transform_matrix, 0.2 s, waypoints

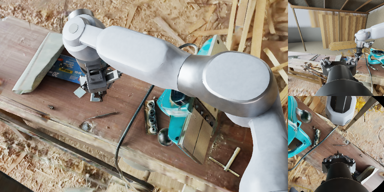R 571 56 56, 2 2 -100, -18 98 2, 11. L 420 330 258, 93 -26 -25, -26 -96 0, 90. Camera 121 -26 941, 44 -4 -90, -10 -100 0
right matrix: -0.983 -0.182 0.022 0.571 -0.182 0.983 0.020 0.056 -0.025 0.015 -1.000 0.056; gripper: 0.011
left matrix: 0.242 -0.264 0.934 0.420 -0.067 -0.965 -0.255 0.330 0.968 0.000 -0.251 0.258; gripper: 0.090

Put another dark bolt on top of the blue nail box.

right matrix: -0.985 -0.174 0.021 0.575 -0.173 0.985 0.020 0.054 -0.025 0.016 -1.000 0.056; gripper: 0.000
